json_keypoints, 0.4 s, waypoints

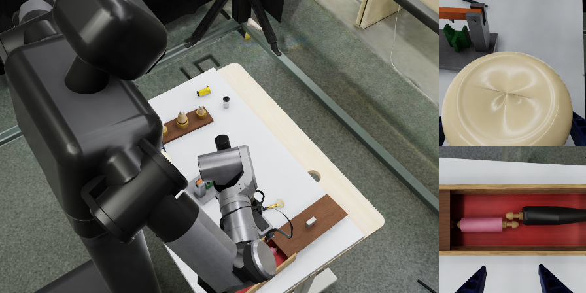R 232 -229 125, 3 -38 -92, -100 -9 0, 48. L 159 149 71, 22 -84 -49, -97 -26 1, 103. Camera -134 -641 1369, 32 47 -83, 83 -56 0
{"right": {"points": [228.2, -183.1, 235.5, 266.2, -226.0, 124.7, 198.6, -232.4, 124.8]}, "left": {"points": [132.1, 250.3, 129.9, 99.1, 133.5, 71.1, 218.3, 165.5, 70.1]}}

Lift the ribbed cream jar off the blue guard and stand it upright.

{"right": {"points": [228.5, -183.2, 235.6, 266.4, -226.0, 124.7, 198.4, -232.3, 124.9]}, "left": {"points": [134.6, 250.0, 130.2, 122.5, 139.0, 70.9, 199.4, 159.2, 70.8]}}
